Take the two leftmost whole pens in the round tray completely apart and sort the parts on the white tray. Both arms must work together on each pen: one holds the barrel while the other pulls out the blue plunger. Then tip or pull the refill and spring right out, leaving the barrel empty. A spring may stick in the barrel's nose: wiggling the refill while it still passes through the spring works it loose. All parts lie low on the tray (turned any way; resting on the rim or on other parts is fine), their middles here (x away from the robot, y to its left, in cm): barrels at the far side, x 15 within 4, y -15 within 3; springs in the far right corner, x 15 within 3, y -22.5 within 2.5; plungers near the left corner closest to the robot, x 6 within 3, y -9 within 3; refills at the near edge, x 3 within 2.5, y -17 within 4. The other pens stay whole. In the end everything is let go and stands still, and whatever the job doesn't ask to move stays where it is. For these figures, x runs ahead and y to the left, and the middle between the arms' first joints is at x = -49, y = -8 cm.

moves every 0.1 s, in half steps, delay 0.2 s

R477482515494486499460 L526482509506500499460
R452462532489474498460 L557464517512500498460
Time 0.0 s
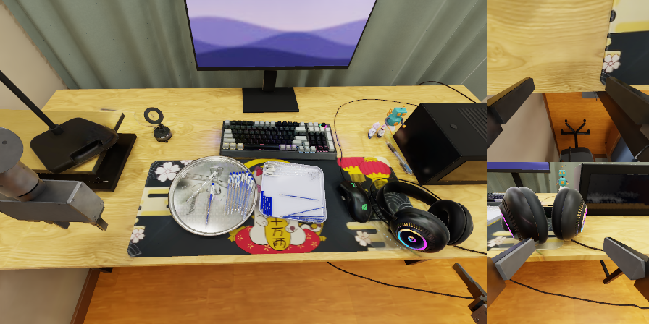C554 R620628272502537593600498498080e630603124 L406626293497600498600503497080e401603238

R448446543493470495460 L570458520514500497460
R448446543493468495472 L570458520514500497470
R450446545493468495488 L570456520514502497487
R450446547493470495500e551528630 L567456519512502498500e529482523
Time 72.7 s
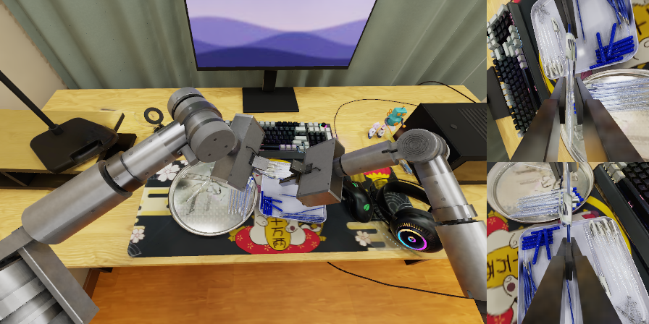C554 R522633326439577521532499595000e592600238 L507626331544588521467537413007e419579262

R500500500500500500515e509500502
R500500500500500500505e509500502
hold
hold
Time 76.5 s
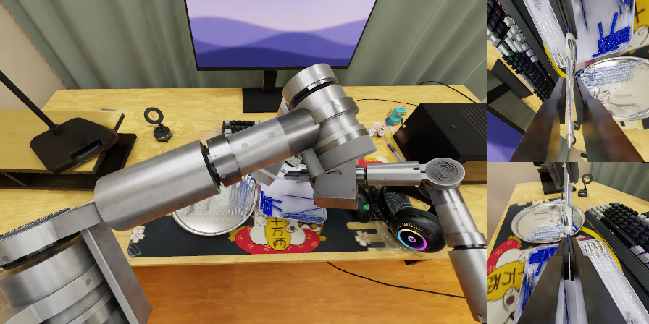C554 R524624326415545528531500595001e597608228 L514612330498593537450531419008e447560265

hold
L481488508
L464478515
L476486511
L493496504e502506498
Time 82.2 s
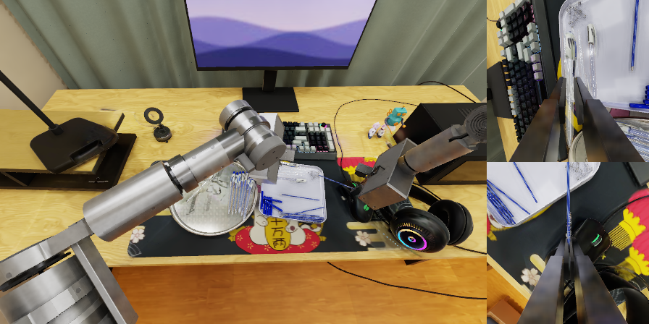C554 R572634319483598513562500578001e609597244 L524631342539586534484542411008e436575262

R493486506496496489500 L509514496
R495486505498498488500 L507514496499498496500e498500500
R497488505497498484500 L510516498499498496500e498502500
R495486505495496487500 L508514498499500496500
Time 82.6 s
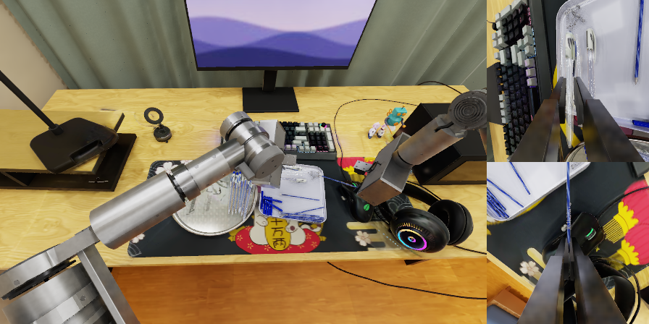C554 R573633319494599509561496579001e607592248 L527634341543584534487543410008e436577260

R495486503495496487500 L509512496
R495488505497498486500e468480513 L507514496499498496500
R495488505498498488500e468482511 L507514496
R492490502496498491500 L507510496499498496500
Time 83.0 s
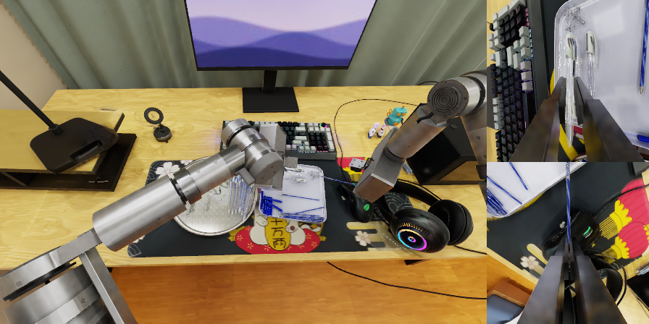C554 R573630320506600506560491580001e603588252 L528638341544583534489542410008e436578260

R494494501 L504508497
L500510498
L500508498500500500508
L502502500500500500508
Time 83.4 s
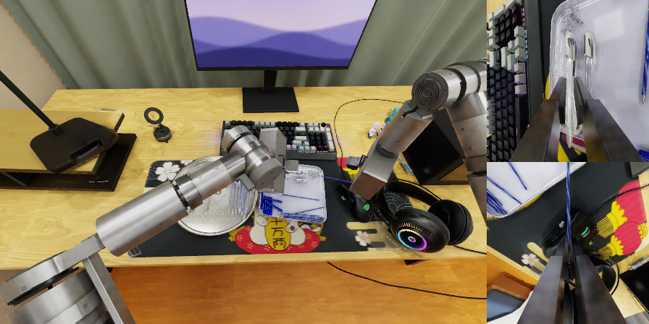C554 R571629320509599505559491580001e599585254 L529640340546582534491542410008e437580259

hold
hold
hold
hold
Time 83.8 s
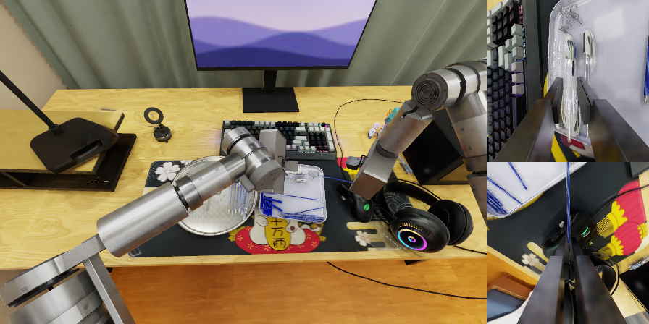C554 R571629320509599505559491580001e599585254 L529640340545582534491542410015e436580258

R500492502499498496500 L506490499498504488500
R498482502496498493500 L510482498497506474500
R495478505496498493500e471478510 L505482503498504472500
R495478505498498490500e469480508 L502486502498506472500
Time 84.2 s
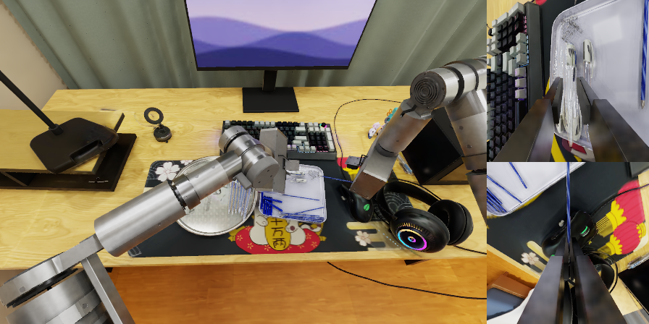C554 R571628320512599503558490581001e597584254 L531638340554578532492542410015e434581258

R492488500 L500492500499504484500e472502504
R496494501 L494502501e486492509
L496502503
hold
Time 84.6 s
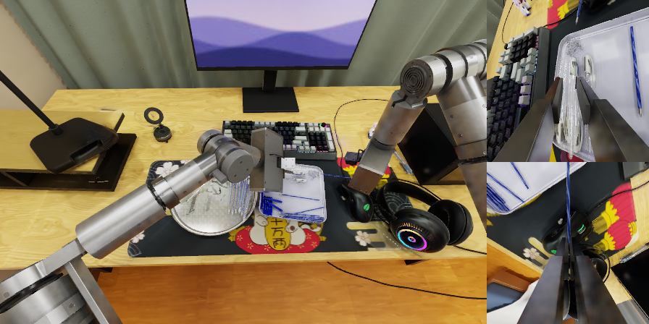C554 R571625321516599502557489582001e594581256 L532636340564571529495542409015e429584257

hold
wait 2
R491506496501494506500 L494498499
R482510490500488510500 L489494498
R483514487500486510500 L487494498
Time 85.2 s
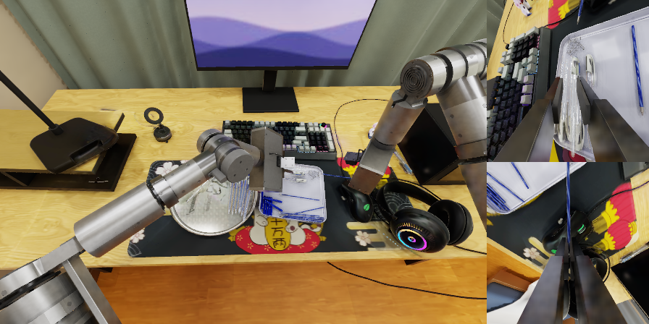C554 R570624321515599503555489583001e594582255 L531636340565570530495543410015e428584258

R483514487500488510500 L487496497
R483516485500488510500 L487498497
R481514488500486510500 L487498498
R481514488500488510500e494522481 L487496498
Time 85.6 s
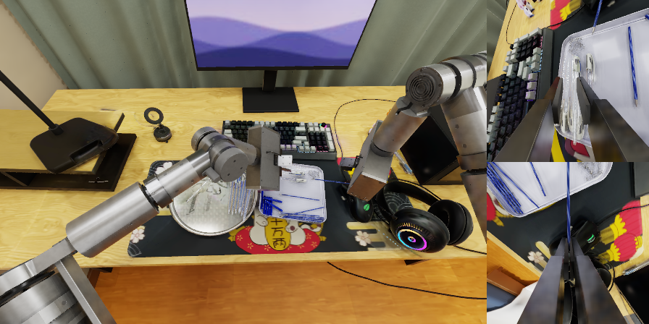C554 R565627318507600504547493588001e595585253 L529634340565570530495543410015e426584258

R483514487500488510500e492522479 L487496498
R478516484500488512500 L487496497e482498504
R481514486500488510500 L487496497e482498504
R483514485500488510500 L484496499
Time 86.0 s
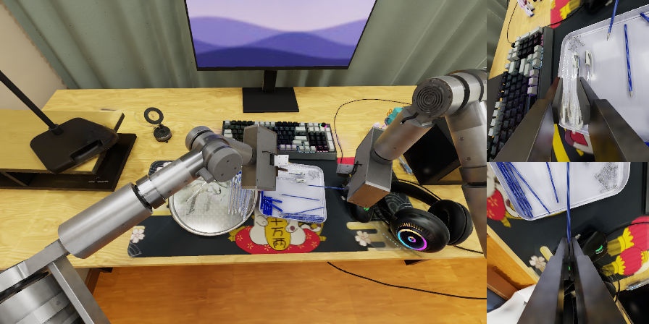C554 R561630316498600505538496592001e595590249 L527633339565570530495542409015e423585258

R481514488500488510500 L485496499
R481514486500486510500 L487496498
R481514486500486510500 L487496498
R483514487500488510500 L487496498
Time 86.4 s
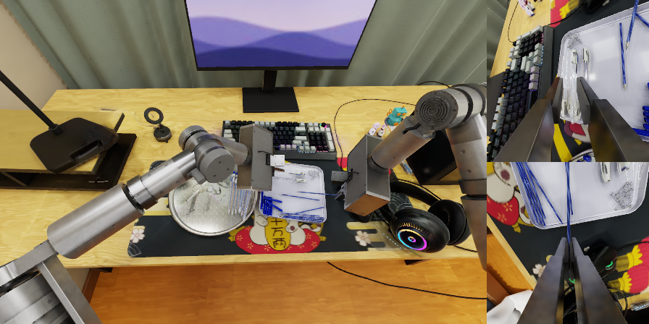C554 R557632313489599505528498596001e595593246 L524632339565570530495543410015e419585258

R483514487500488510500 L487496497
R483514485500488510500 L487496497
R483514485500488510500 L487496498
R481514486500488510500 L487496498
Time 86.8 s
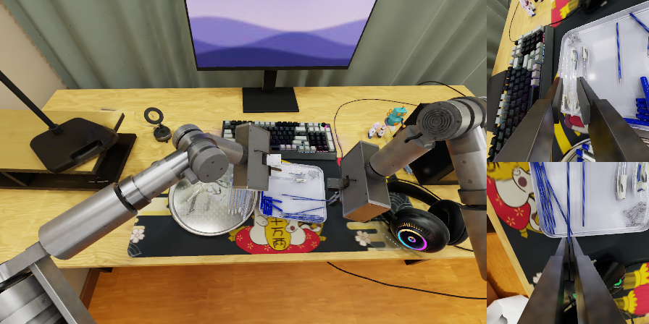C554 R552635310481598504519500598001e596596243 L522631338565570530495543410015e417585258

R481514486500488510500 L487496498
R483514487500488510500 L485498499
R483514487500488510500 L487496497
R490520492499492506500 L491498498
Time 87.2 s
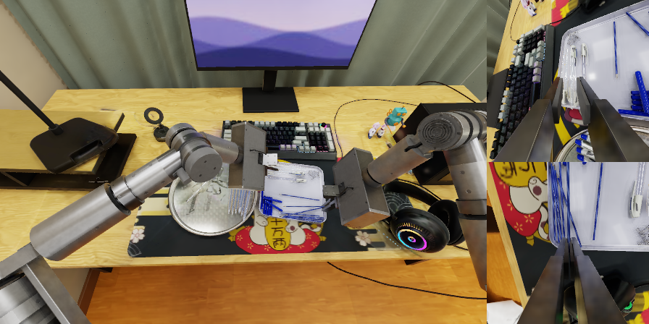C554 R548637307473596502509500600001e596599241 L519629338565570530495543410015e415586258

R499526496
R502520498
R502512498 Le507506496
R502506500500500500514 Le507506496
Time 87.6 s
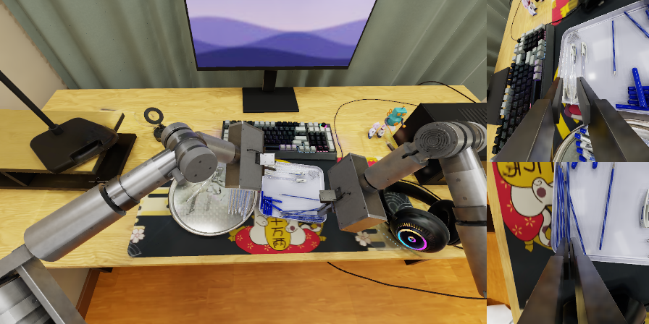C554 R547641307470595502506500600001e597600239 L518629337564570530495543410015e414586257

R500502500500500500511
hold
hold
hold
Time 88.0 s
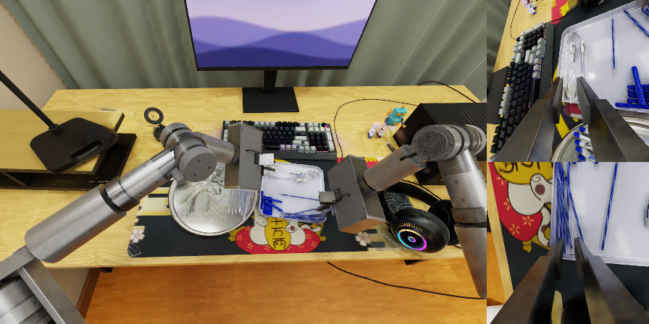C554 R547641307470595502506500600012e597601238 L518629337564571530495542410015e414587257

hold
R500484500 L494490501
R500468500 L490482500
R515440495 L469462496
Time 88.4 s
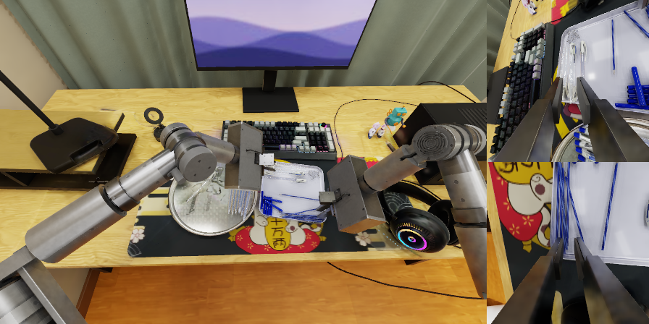C554 R547641306470595500505501600012e597600239 L518629337565570529495542410015e413586257

R529414492 L445446493
R520446500 L461466498
R505486505 L487492505
hold
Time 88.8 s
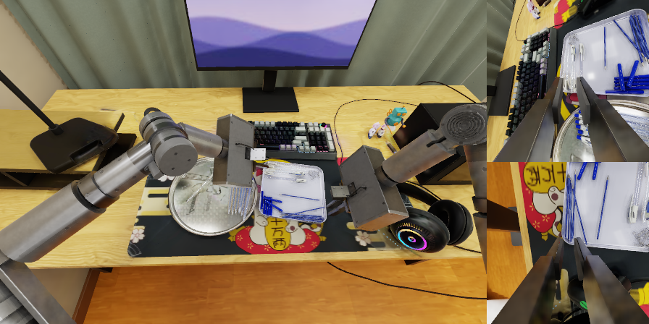C554 R550628305470595501505500600012e598598242 L510621336565570530495543410015e408586257

hold
hold
hold
hold
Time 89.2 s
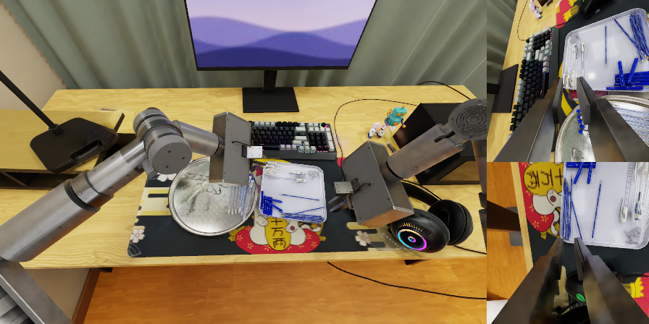C554 R550628305470595502505500600012e598597242 L510621336565570530495543410015e407585257

hold
hold
hold
hold
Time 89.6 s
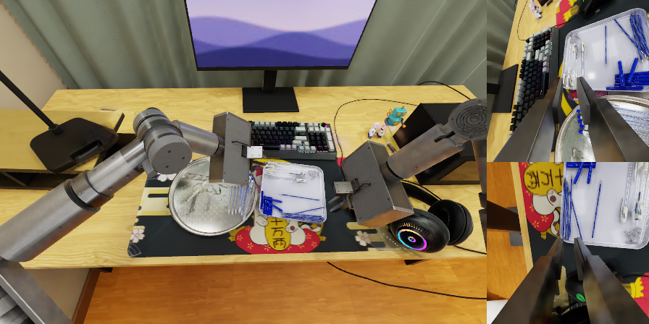C554 R550628305470595502505500600012e598597242 L510621336565570530495543410015e407585257

hold
hold
hold
hold
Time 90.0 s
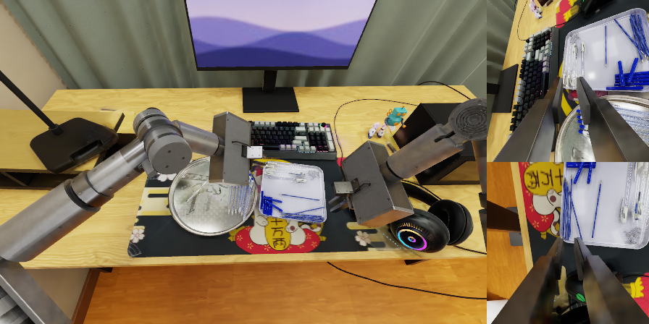C554 R550628305470595502505500600012e598597242 L510621336565570530495543410015e407585257

done
